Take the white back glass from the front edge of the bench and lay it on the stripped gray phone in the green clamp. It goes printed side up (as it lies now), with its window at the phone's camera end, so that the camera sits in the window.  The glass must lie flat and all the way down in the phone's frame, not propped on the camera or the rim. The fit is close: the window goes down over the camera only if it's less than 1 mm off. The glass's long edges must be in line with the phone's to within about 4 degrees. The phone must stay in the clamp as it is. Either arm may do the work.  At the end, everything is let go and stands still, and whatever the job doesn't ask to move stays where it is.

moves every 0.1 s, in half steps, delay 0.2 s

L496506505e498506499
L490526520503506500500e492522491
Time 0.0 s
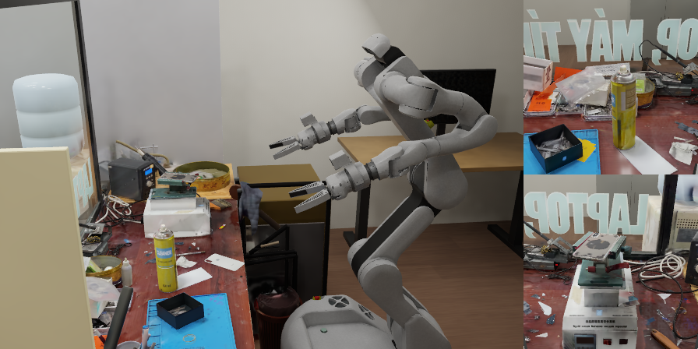C520 R511661749407536491489498599119e673610744 L524661620407537491492504600119e683610652

L478554538504512498500e482544484
L463576557507518498500e470566474
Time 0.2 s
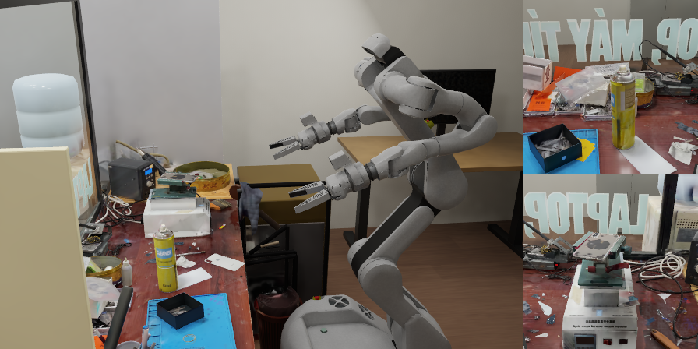C520 R511661749407536491489498599119e673610744 L523662621408537492493503600119e683611651

L452594574507524498500e456584466
L442608584505528496500e442594460
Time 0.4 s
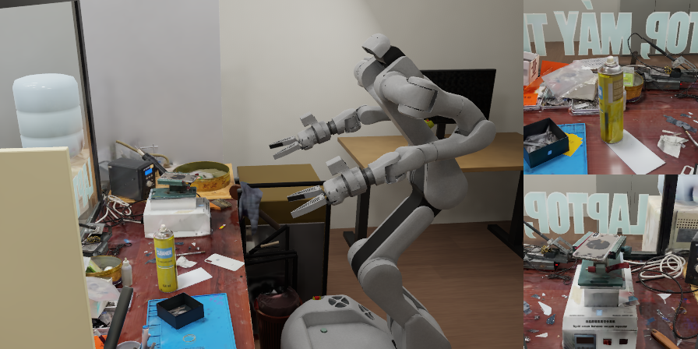C520 R511661749407536491489498599119e673610744 L521668625408538497498501600119e681616649

L433614590504530495500e426600455
L423614592502532494500e410602450
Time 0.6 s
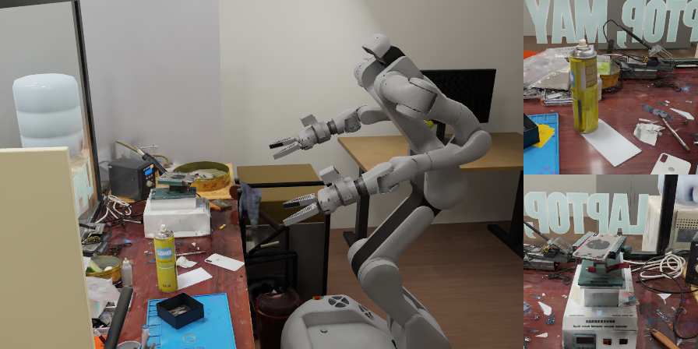C520 R511661749407536491489498599119e673610744 L517679633408540507506498600119e676624646

L419616584501534493500e395598446
L416612572498534493500e385590443
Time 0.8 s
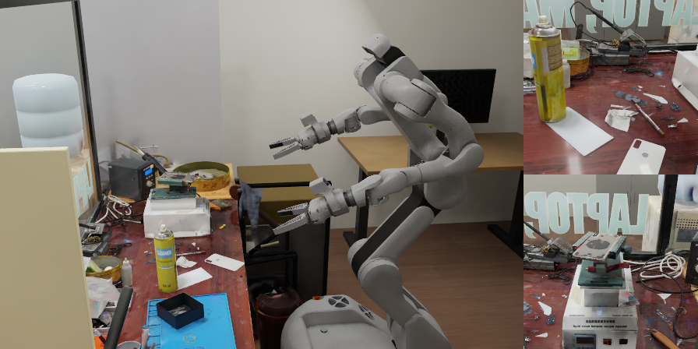C520 R511661749407536491489498599119e673610744 L510691643411541517517497598119e669634642

L415606553493532492500e377576443
L416596536492530491500e373564445
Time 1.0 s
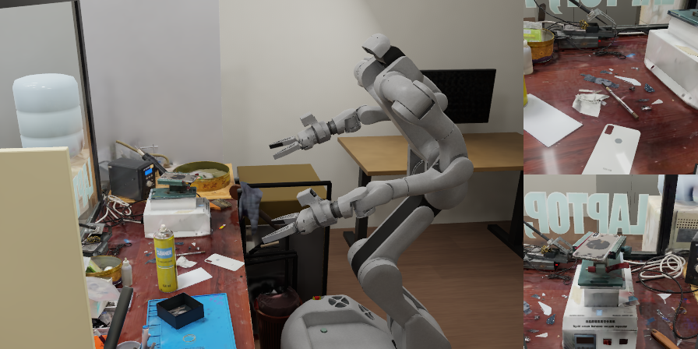C520 R511661749407536491489498599119e673610744 L505700649413543525526496596119e662641638

L419582516492526491500e375548449
L423568501489522491500e383534452
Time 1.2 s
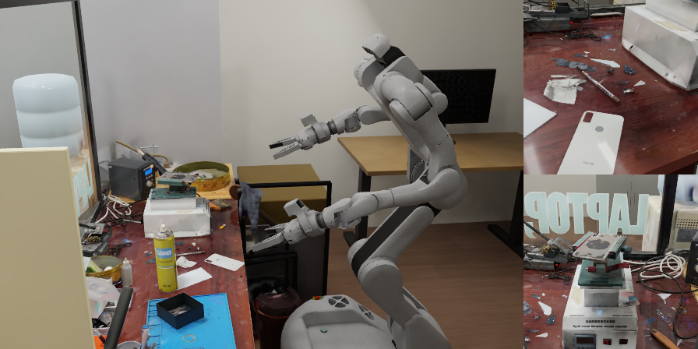C520 R511661749407536491489498599119e673610744 L498712656418546534537496593119e650649632

L432556490489516491500e396522457
L442542483492512494500e413512465
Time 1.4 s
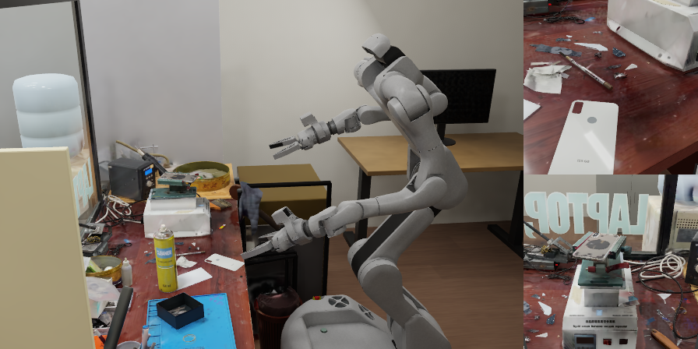C520 R511661749407536491489498599119e673610744 L489723658425551542547497588119e635655626

L456530481494510495500e434506474
L473514486495506496500e459502484
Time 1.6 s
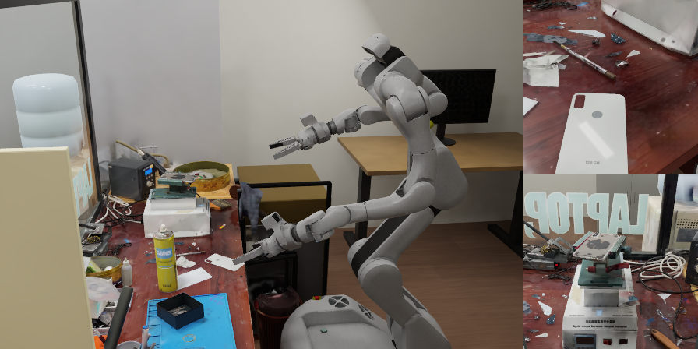C520 R511661749407536491489498599119e673610744 L483728657429555544551499586119e626657622

L486502492e483500492
L497502498
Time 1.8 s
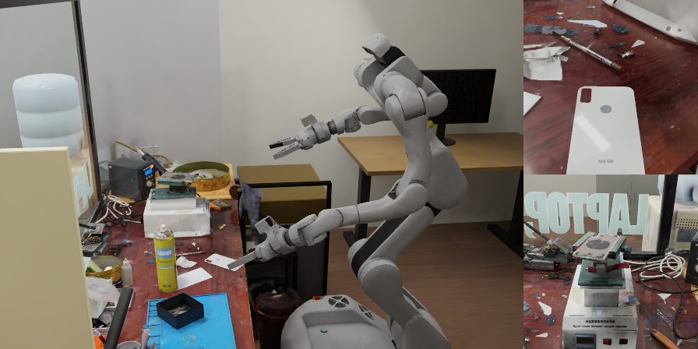C520 R511661749407536491489498599119e673610744 L479731656431557545554499584119e620657620

L503504500
L503504500
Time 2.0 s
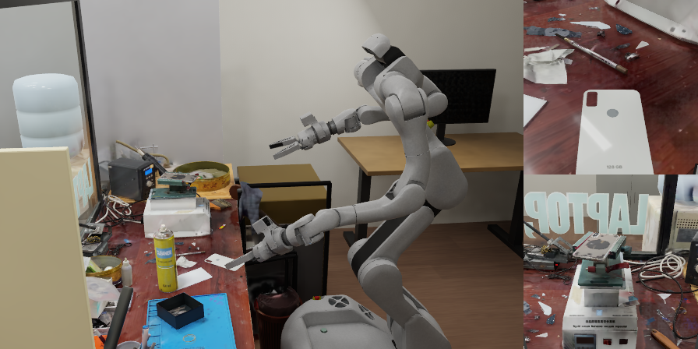C520 R511661749407536491489498599119e673610744 L478731655431557545554500584119e619657619

L503504500
L503504500
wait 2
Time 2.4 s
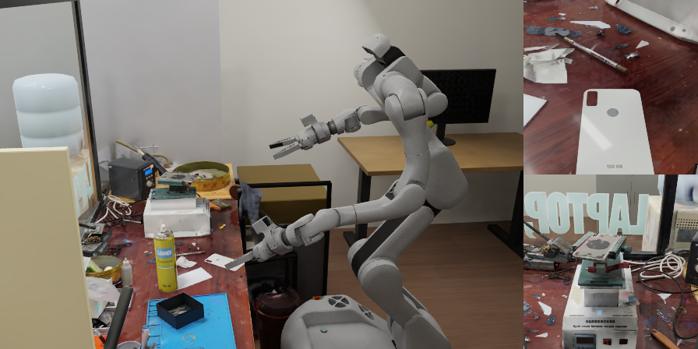C520 R511661749407536491489498599119e673610744 L478731655431557545554500584119e619657619

hold
hold
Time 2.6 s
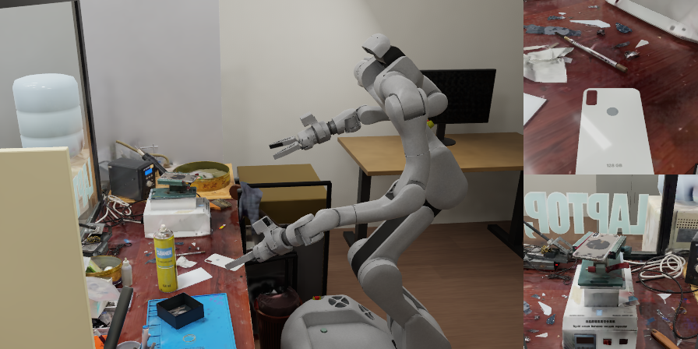C520 R511661749407536491489498599119e673610744 L478731655431557545554500584119e619657619

hold
hold
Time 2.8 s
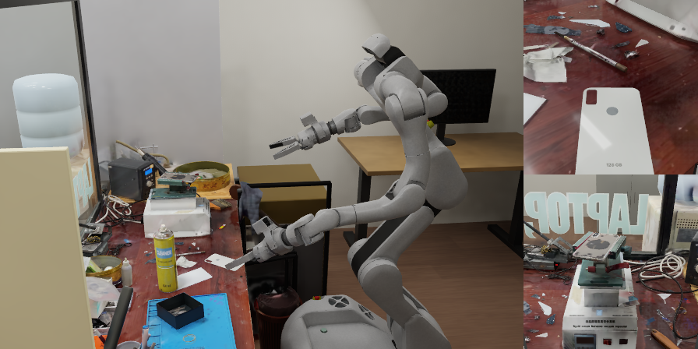C520 R511661749407536491489498599119e673610744 L478731655432557545554500584119e619657619

hold
hold
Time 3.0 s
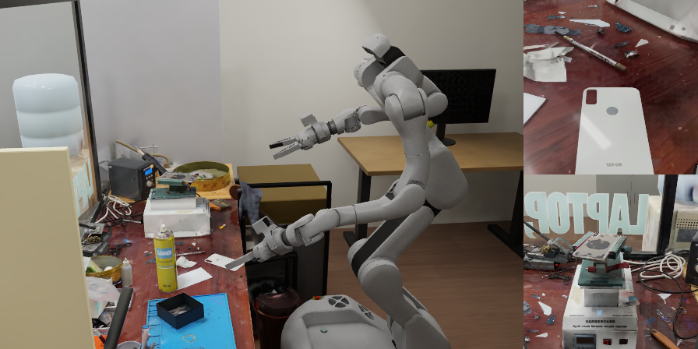C520 R511661749407536491489498599119e673610744 L478731655432558545554500584119e619657619

hold
L493508509500498500495
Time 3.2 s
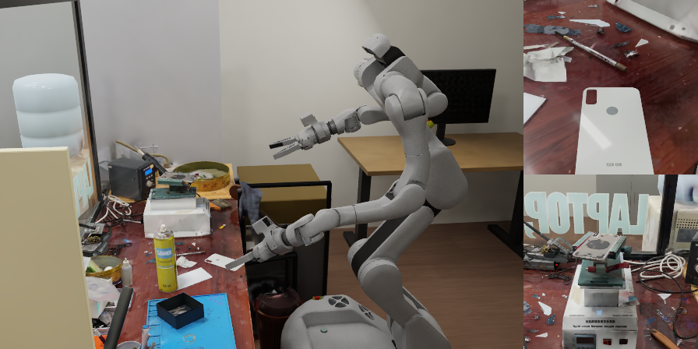C520 R511661749407536491489498599119e673610744 L478731655432558545554500584119e619657619

L488514516500496500495
L487508513502496501494
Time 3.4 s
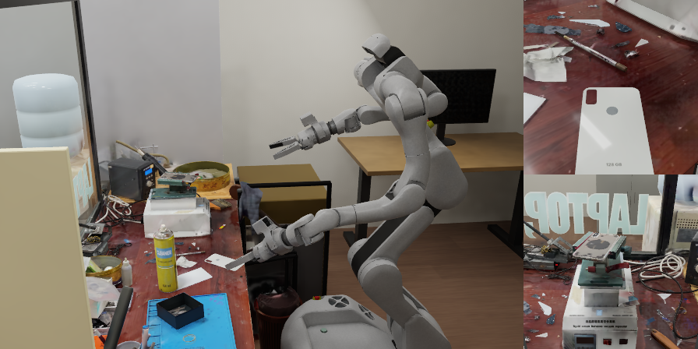C520 R511661749407536491489498599119e673610744 L478732655432558545554500584118e618657620

L487504510500498503494
L486504512500498503494
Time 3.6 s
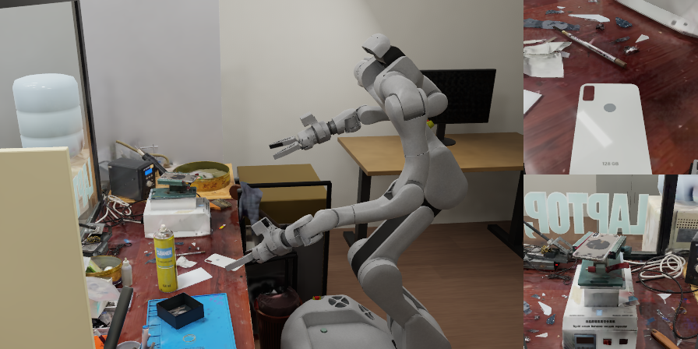C520 R511661749407536491489498599119e673610744 L477734657431558544553499585113e618657620

L487504513500498503494
L490502510500498503494
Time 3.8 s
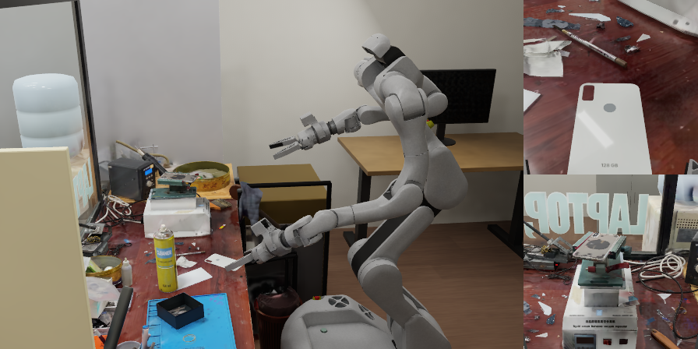C520 R511661749407536491489498599119e673610744 L477735658431558543553499585107e617658621

L492500507500498500494
L493500502500498500494
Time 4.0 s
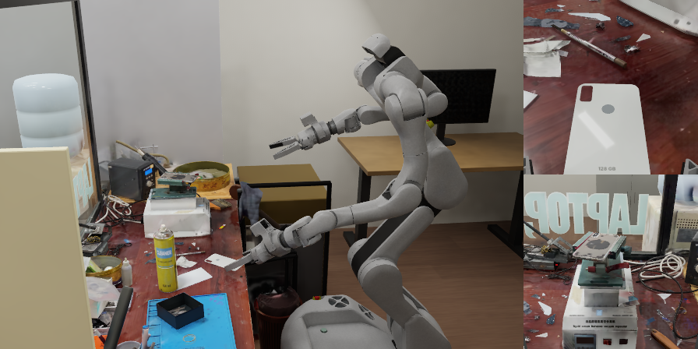C520 R511661749407536491489498599119e673610744 L476735658431558543552500585103e616658622

L496502499502500501494
L496502499500500503494
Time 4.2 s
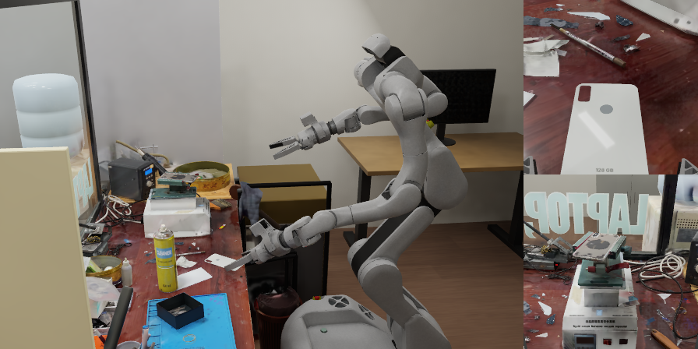C520 R511661749407536491489498599119e673610744 L476736659431558543552500585097e616658622

L496500499500500503494
L496500499500498500494
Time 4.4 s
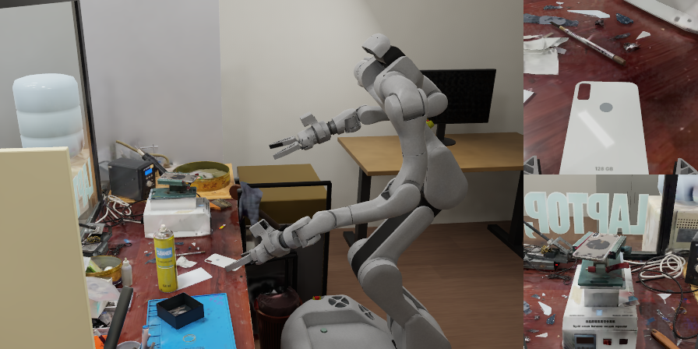C520 R511661749407536491489498599119e673610744 L476737659431558543552499585092e616658622

L498502499500498500494
L498502499500498500494
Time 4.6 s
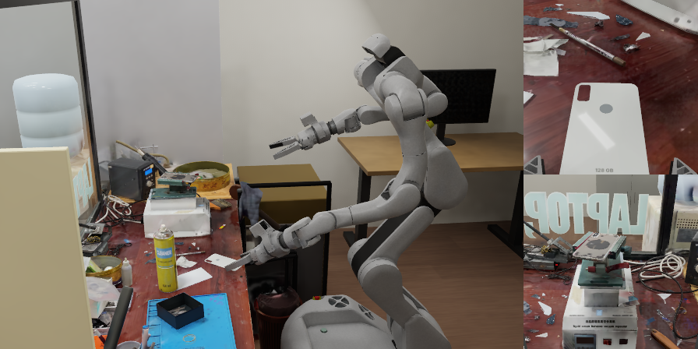C520 R511661749407536491489498599119e673610744 L475737659430558543552500585087e616658622

L498504499500500500494
L498504499500500500494
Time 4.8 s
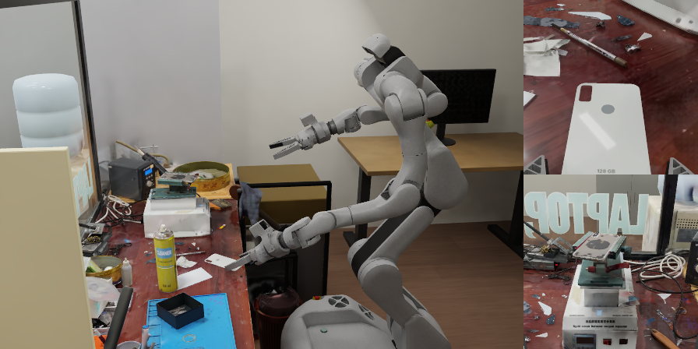C520 R511661749407536491489498599119e673610744 L475737659430557542552500586082e615658622

L501504498500500500494
L501504498500500500494
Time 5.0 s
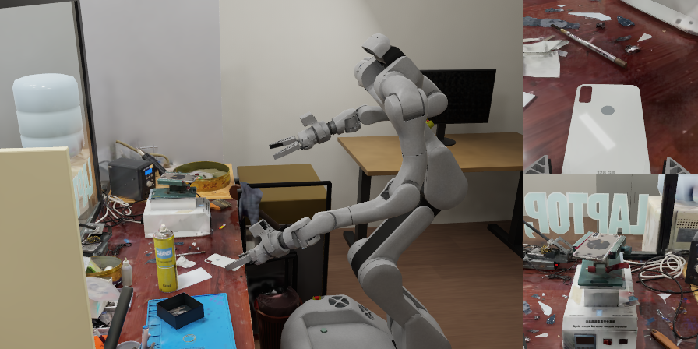C520 R511661749407536491489498599119e673610744 L475737659430557543552500585077e615658622

L501504498500500500494
L502506497500498500494
